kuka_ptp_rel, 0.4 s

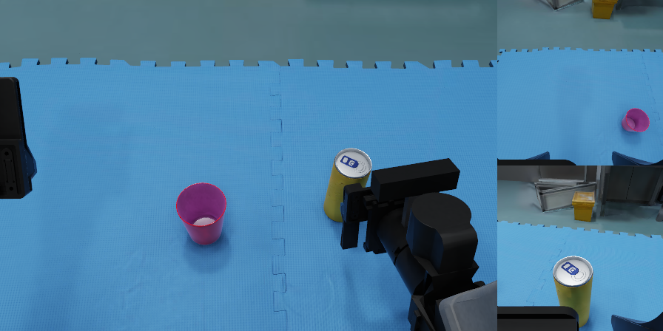R joints 11 109 30 59 1 0, 418 -170 106, 92 17 -34, 18 -98 0, 73. L joints 1 72 72 -41 0 0, 337 253 326, 75 0 -66, 1 -100 1, 73. Camera 52 5 747, 56 -1 -83, -1 -100 0

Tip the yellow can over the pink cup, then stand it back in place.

R: PTP_REL {A1 -0.14, A2 -0.36, A3 0.13, A4 -0.76, A5 -0.22, A6 -0.07}
L: GRIP(74.0)
